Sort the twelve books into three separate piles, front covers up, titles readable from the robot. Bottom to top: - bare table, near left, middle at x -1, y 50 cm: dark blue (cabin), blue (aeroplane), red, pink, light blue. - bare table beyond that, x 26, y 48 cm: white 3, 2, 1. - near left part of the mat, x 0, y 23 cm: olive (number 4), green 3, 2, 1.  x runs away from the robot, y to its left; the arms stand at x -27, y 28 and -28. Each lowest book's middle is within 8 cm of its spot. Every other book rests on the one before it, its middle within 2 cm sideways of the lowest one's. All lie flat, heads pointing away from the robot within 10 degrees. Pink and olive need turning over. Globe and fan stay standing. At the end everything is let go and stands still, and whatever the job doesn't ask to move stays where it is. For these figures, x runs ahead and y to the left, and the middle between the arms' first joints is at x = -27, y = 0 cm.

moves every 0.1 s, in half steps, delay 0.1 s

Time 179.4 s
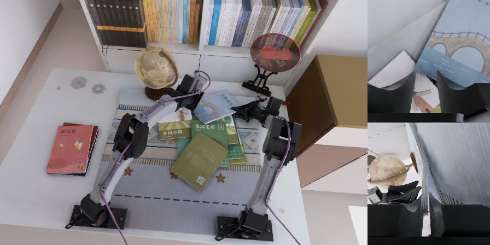C560 R563736410431536563512591460007 L514729414538573556582500443044

R519352505532494505494 L519402521517502485500
R520352501532494505494 L512432512512502490500
R521358497529494507494 L512432512512502490500
R519364497527494508494 L512432512512502490500
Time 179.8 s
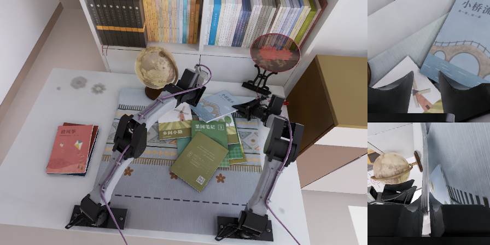C560 R565730410431533565512593465007 L515726415540571558582500443044

R517368497525494508494 L512432512512502490500
R515368496525494508494 L511438510510502489500
R515366496527494507494 L507448507508502491500
R515364496527492507494 L503458505507502493500
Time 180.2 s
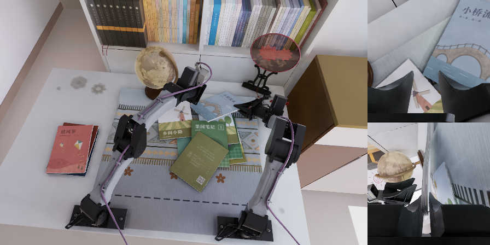C560 R566728410431530566510594468007 L517722416542569559582500443044

R513368496525492506494 L501462504507500495500
R511374498523492506494 L499464504507500497500
R509378497524492504494 L497470504
R509382497522494504494 L497480504
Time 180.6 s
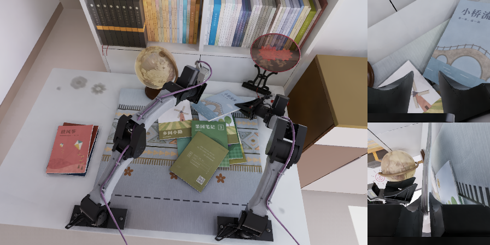C560 R566726409431528566509595469007 L517719416543567560582499442044

R511382498522494504494 L498490502
R510382500524494502494
R508392501522494502494 L500504502
R504416501518494501494 L498506502
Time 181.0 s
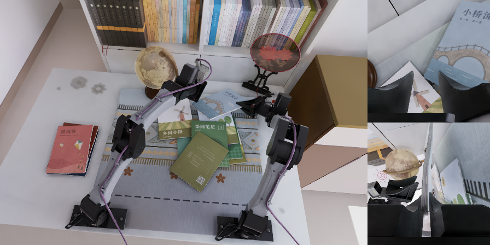C560 R567718409430524567508596473007 L517717416544566561582499442044

R500446502512496500494 L498504502
R501472504506498499494 L500504500
R503486507 L500504500
R503492507 L500504500
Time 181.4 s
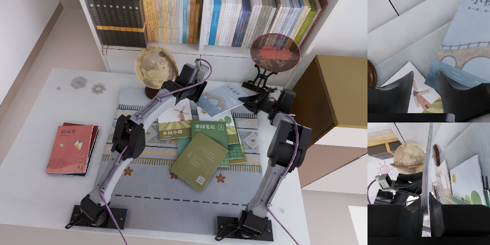C560 R567712409428520566507597478007 L517717416544566561582499442044

R503496505 L498504502
R501498504 L498504502
R501498504 L500504500
L500504500
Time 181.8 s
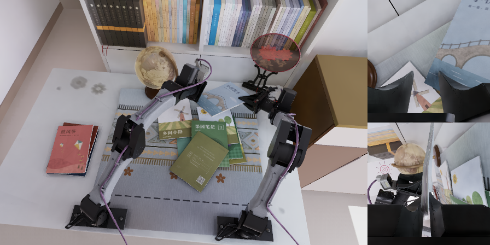C560 R567711409428520566507597478007 L517717416544566561582499442044

L500504500
L500504500
L500504500
L500504500
hold
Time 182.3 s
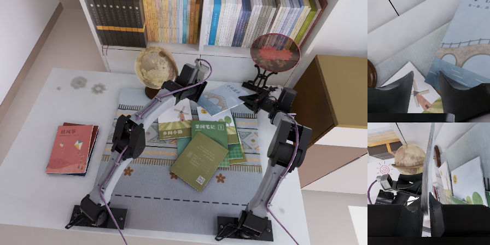C560 R567711409428521567508597478007 L517717416544566561582499442044

hold
hold
L500504500
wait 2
L500506500
L500506500
L470498497497496495500
L442492497494492489500
L423486489492490487500
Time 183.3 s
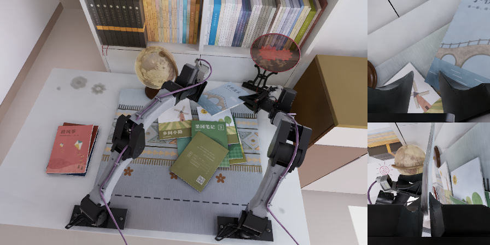C560 R568711410429521567508597478007 L516718416544566561582499442044

L408466493491486482500
L407456489491486478500
L410458481491488478500
L442472480491492482500
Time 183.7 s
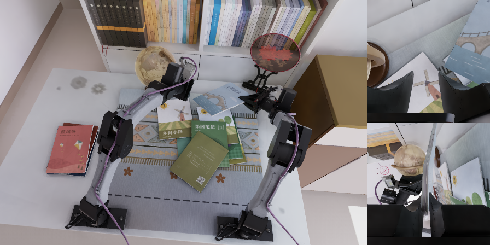C560 R568711410429521567508597478007 L501714416544564563585491449044

L443478475491492482500
L438482468489492480500
L421480463487488478500
L439476478491490482500
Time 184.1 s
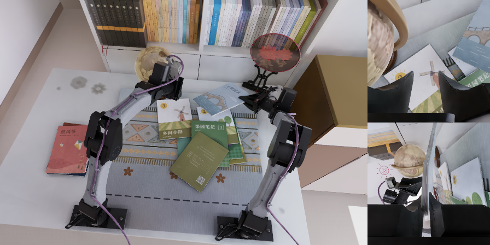C560 R568711410429521567508597478007 L491711413546563562587483453044

R473494490502498502494 L440472472491490480505
R446488481506494503494 L439476462489492478505
R428488470503494505494 L427478454488490476500
R436506471492494509494 L444480469491490480500
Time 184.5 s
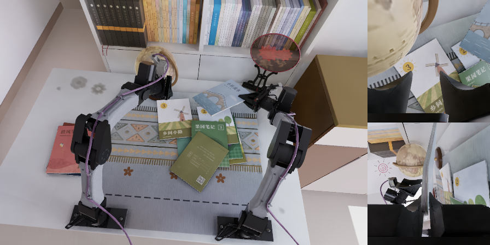C560 R564706409428516567511599488007 L481707409548562563587475458049

R434518467488496510494 L447478463491490480500
R435522465488496510494 L447480453487492478500
R428518460490498511494 L430480444486490475500
R420510458492496509494 L424472443486486473500
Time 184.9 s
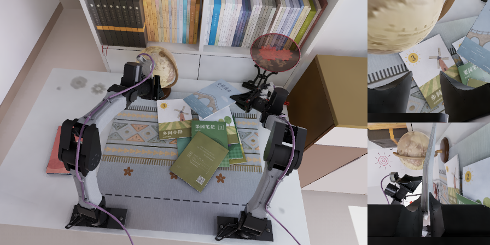C560 R551704404424512564509599492007 L469702404549559564587465466049

R418508456492496509494 L431470438486486471500
R422508457490496509494 L438472433484488471500
R450518472489500508494 L460486449485494477500
R452518472489502508494 L462490445483492477505
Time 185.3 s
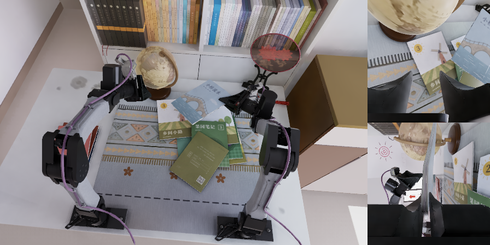C560 R540700399420509560507600495007 L460695398550556566585456473049

R446518469490502509494 L460492437482492475505
R433514463490500509494 L446488424481488470500
R450516474489500508494 L462486445487492478500
R448514473489500508494 L469484442486492475500
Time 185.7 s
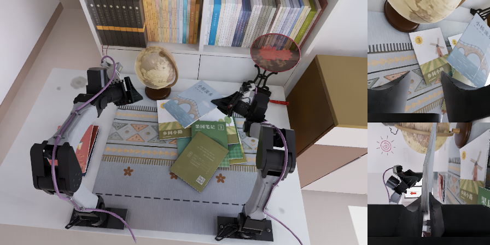C560 R529698393417504556505600499007 L452691390552554566581445480053

R444512471492502509494 L469488432482492473500
R439510466492502509494 L456488422479488468500
R425506465492500509494 L458478422481488467500
R422506467492498509494 L467474420480490464500
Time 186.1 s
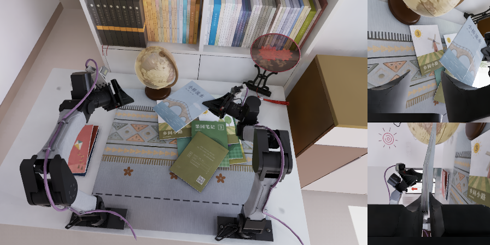C560 R519695389415500553502600503007 L445687382553552566576436489053

R429506474494500509494 L472478422479490466500
R430506480494502509494 L476480425480490464506
R430506484494502509494 L480480424480490464506
R431504487494502509494 L482480426480490464500
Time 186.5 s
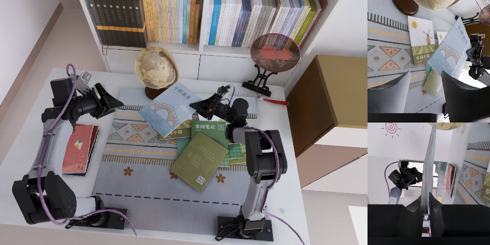C560 R506690384412494547498600509007 L438681371556550566567425501059

R429504490494502511494 L487478429481492465500
R428502496494502511494 L489476429481492465500
R429502502494504509494 L491480432481492465500
R428502508496504510494 L494478436481492465500
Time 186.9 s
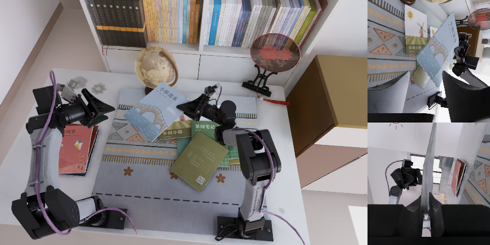C560 R493686379409489541494599512007 L435675361558548566555417512059

R433502513498506510494 L498478441483492465500
R438512518496506510494 L501478447485494467500
R450528522491506507494 L501478458488496472500
R471540526487510504494 L502478464492496474505
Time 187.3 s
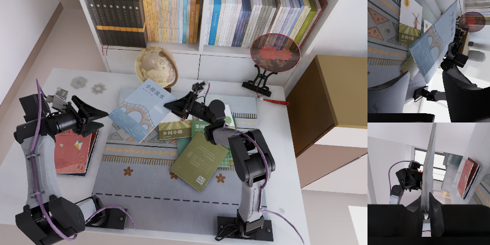C560 R482680377408483536489598518007 L433672352561546565542412523059

R487542528486512502494 L501476470495496479505
R497542530486512502494 L503474472497496481500
R497542528486510502494 L504474476497498483500
R498542526486510502494 L501476480498498486500
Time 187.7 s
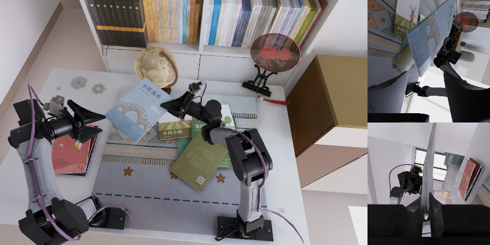C560 R480680377409482537488598517007 L433669348563544564534410529063

R498544526486510502494 L501478482500498486500
R498538522488508500494 L501480484500498488500
R498524512492506501494 L501480482500498488500
R497508504 L500482486502500490500
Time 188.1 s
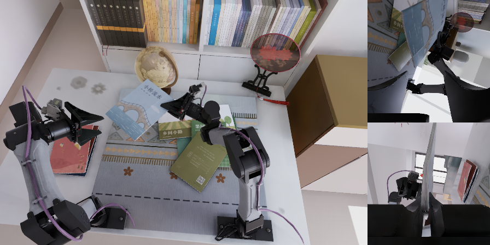C560 R480685380410484542489599512007 L433668345563543564529410532063

L501486492505500493500
R498504498 L503490496505502495500
R500504498 L503492496505502495500
R500504498 L503492496505500495500
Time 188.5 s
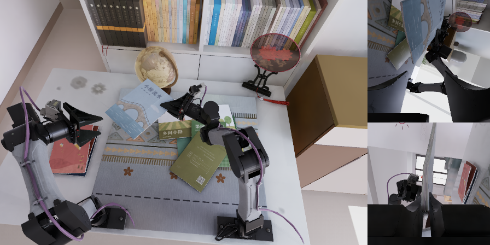C560 R480685380411484542488599512007 L433667345564543564528410532063

R500504498 L500492498503500494500
R500504498 L500496498
R500504498 L500500498
R500504498
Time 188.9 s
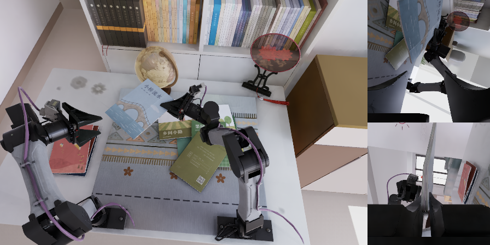C560 R480685380411484542488599512007 L433666344564540565527409530063

hold
L500504500
L500504500
L500504500
L500504500
L500504500
L500504500
L500504500
L500504500
L500504500
L500504500
hold
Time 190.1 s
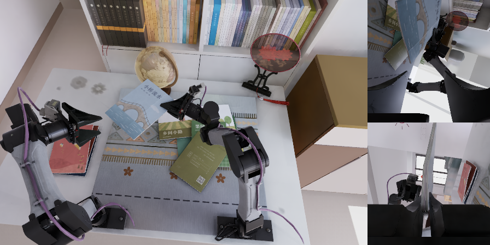C560 R480685380411484542488599512007 L433666345564539566527408529063

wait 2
L509522508505500493500
L520540513512500486500
L532548513512502476500
L543540507509504467500
L549542510512504461500
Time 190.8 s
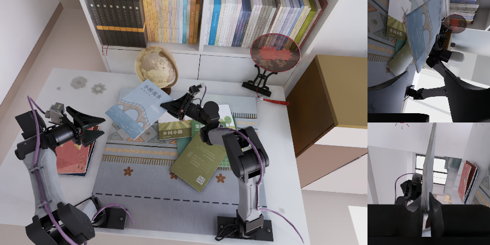C560 R480685380411484542488599512007 L434675349565529571524404517063

L553548513511504457500
L548538504497504457500
L549532512488504451500
L552526531497502457500
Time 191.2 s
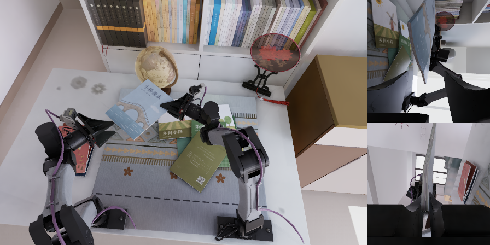C560 R480685380411484542488599512007 L441682352569507572513401497063

L552524541488500460486
L543522548476496464486
L527504545482490477472
L518496539492490487480
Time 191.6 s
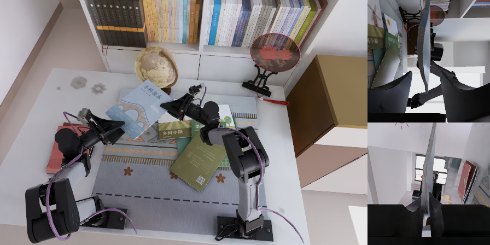C560 R480685380411484542488599512007 L449686357573498568498400500041

L507490530497490493469
L500490522499492496479
L499488516502494498489
R500496500 L500488514504494499500
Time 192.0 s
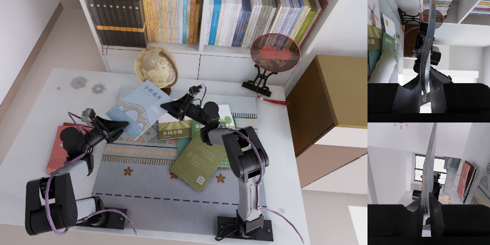C560 R480686380411485542489599512007 L450686359572498570495400502010

R500494500 L502488514
R500496500 L502490512
R500496500 L500490510502498500489
R500496500 L499492508502498500489
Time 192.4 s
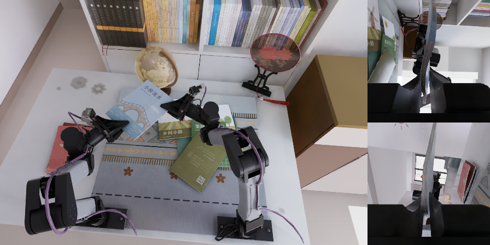C560 R480686380411485542489599511007 L450685360571497571494400502008

R500494500 L499494506502498502493
R500494500 L499494506502498502493
R500494500 L499496504504498503493
R498494498 L497496504
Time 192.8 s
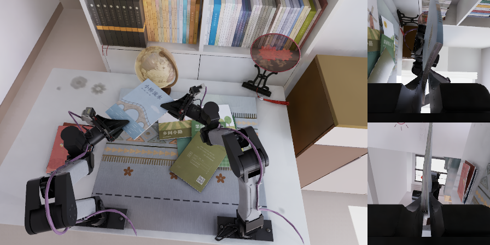C560 R480686381411485543488599511007 L450685360571497571494400502008

R498494498 L497496504
R498494498504498501514 L497496504
R498494498504498501514 L498498502
R498496498502500498511
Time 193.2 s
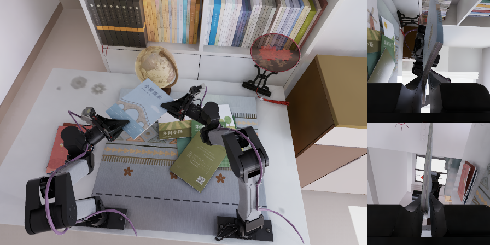C560 R480685380411484543488598512020 L450685361570497572495400501007

hold
L503496496
L503496494
R505498497502500498522 L503496494
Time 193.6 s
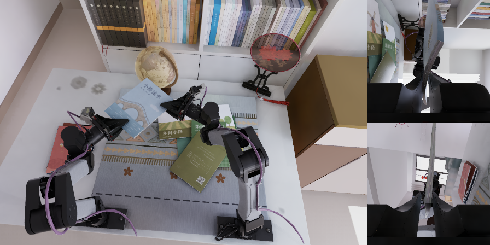C560 R480686380411484543488599511020 L450685361569497573496400500007

R511498496504500499522 L503496494
R535502483502500500529 L503496496
R557508471502500500517 L503496496
R575494466500500500512 L503498496
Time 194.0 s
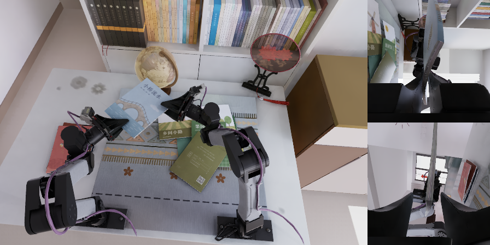C560 R483686378410483541488598514058 L450685361569497572496400500007

R578480468 L503498496
R559474473
R542464477
R527470482494498499500
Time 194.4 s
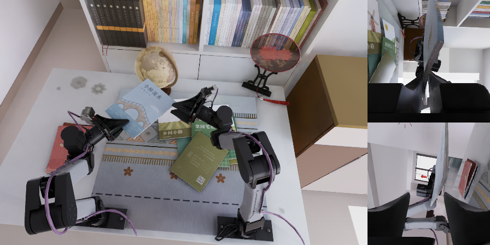C560 R492680374411482541487598516060 L450685361570497572495400501007

R525474486492500499500
R524478490494500499500
R524484492494502501500
R521492495492502501500
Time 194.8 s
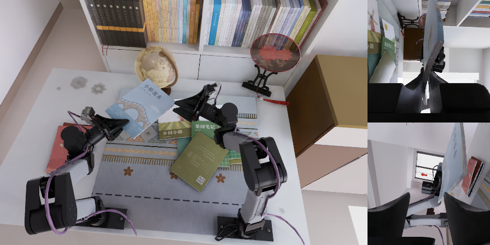C560 R494674372410482540488598516060 L450685361570497572495400501007

R519494497492502501500
R517496497492502499500
R517494497494502499500
R519490497
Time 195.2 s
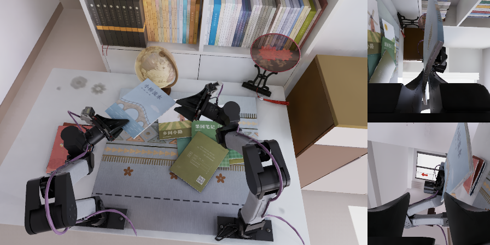C560 R495672372410483540488598514060 L450685361570497572495400500007

R516494499
R514500500
R512504502
R512506502494502501500
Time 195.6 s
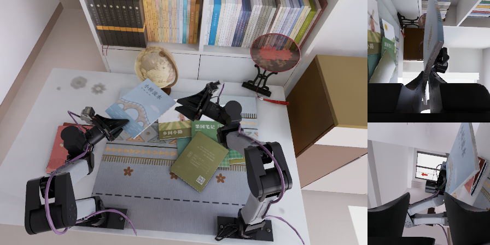C560 R496670371410483540488598514060 L450685361570497572495400500007

R512506502
R510506502
R506506499
R502506498
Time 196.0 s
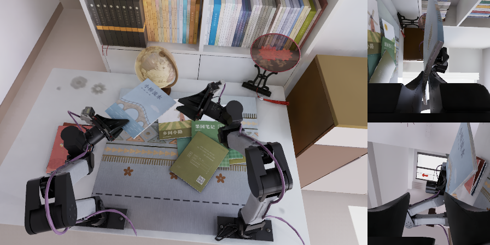C560 R497670372410483541488598513060 L450685361570497572495400500007

R500504498
R500502500
hold
hold
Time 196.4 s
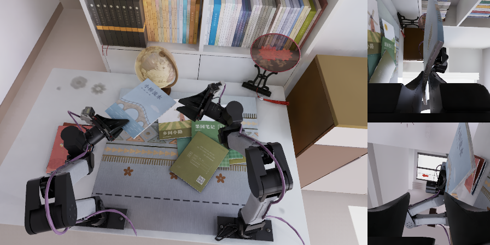C560 R497671372410485541488599511060 L450685360569497572495400501007

R495502495506502491496 L472500485496492501493
R487502490509502481500 L446502471493484505493
R482498485519502473500 L426502459495476507493
R484492487524500480500 L447508467499484508493
R480486489530500479495 L451524466496484510493
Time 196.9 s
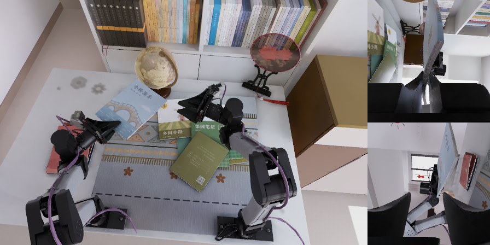C560 R497673370410494542498600509057 L441682357561500579497400502007

R477488490529500474495 L444538460490482509493
R475482490531500471500 L431540454490476511493
R479468492539498470495 L430540458494478511493
R483462495543498471500 L431544462494480513493
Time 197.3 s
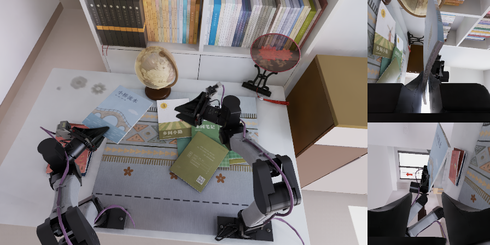C560 R495676366409507540512599510050 L429686352548506588498400508007

R482466497543498471500 L431552464490480511493
R485470504538498478500 L456538472496490510493
R487472504536498478500 L458532475500492512493
R489476502532498475500 L452536474497492508493
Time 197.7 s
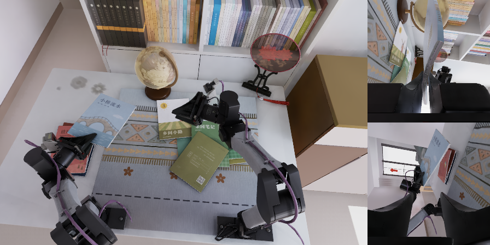C560 R494675364410516540525595520048 L418692348536513593500401513007

R488474498533496473500 L434544473495488507493
R487466504533496481500 L452528482499494508493
R491466505536496480492 L452520482502496511493
R494472501531496475492 L445516479502496511493
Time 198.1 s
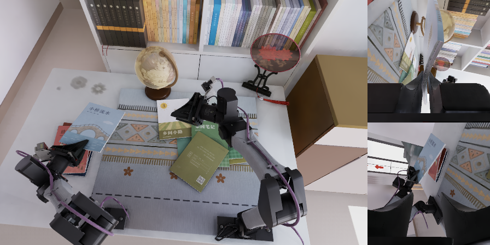C560 R494675362411525540536590526045 L408699345526519595499402520007

R494474499531496471495 L429526474501492508493
R491466507534496479500 L451516480504498511493
R495466507534496479495 L455514476506500513493
R499472504528496476495 L450516472505500509493
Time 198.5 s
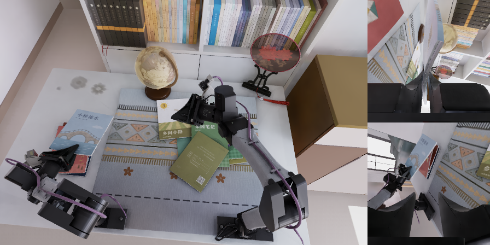C560 R494675360415534539547582532038 L398705342518524595498403525007

R500474502529496472500 L438522470505496509493
R497470508530496479500 L453514476508500513493
R499468508529496482495 L465508478510500512493
R501472508523496483495 L471508479511500508493
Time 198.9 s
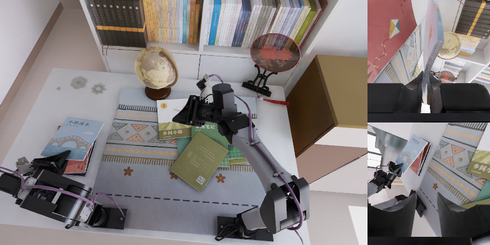C560 R495675358418542540556574537033 L389710338512528595499404528007

R499474506521496483500 L471508479510500504493
R497472508520496487500 L477504482510502502493
R494474509520496489500 L480498487512502504493
R494474509518496491500 L484496489512502504493
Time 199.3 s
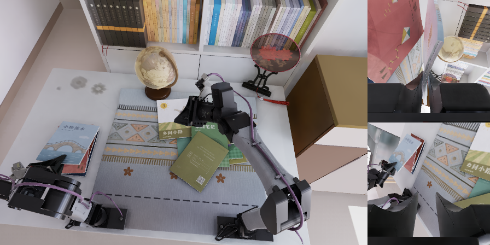C560 R497676358422547541561568539031 L384713335509530595500405530007

R495472507517496493500 L487494490512500500493
R493472507515496492500 L489496490512500498493
R493474507515496492500 L487496490511500498493
R493472507515496494500 L487494490511500496493
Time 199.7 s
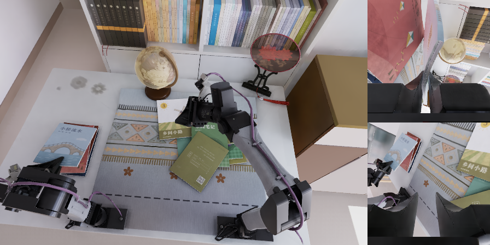C560 R497676357423549541564565541031 L381715333507531595501405531007

R492474509515496496500 L491492492512500498493
R492474509513496496500 L497490495512500498493
R490472509512496498500 L500488498513502496493
R490472509512498500500 L500488498513502496493
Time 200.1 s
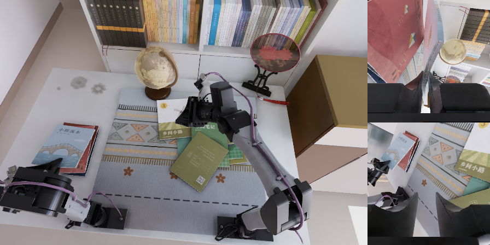C560 R497674357424550542565563543031 L380715333507531595502405531007

R491482507508498499500 L500488498513502494493
R495492505 L500488498513502494493
R497494506 L502486500511502496493
R497502504 L502486502509502497493
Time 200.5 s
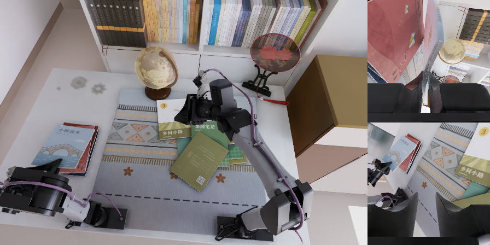C560 R496671358423548543564561547031 L380715332508528596501404528007

R498508502 L502488502507500497493
R498508502 L500494500
R500508502
R500508502
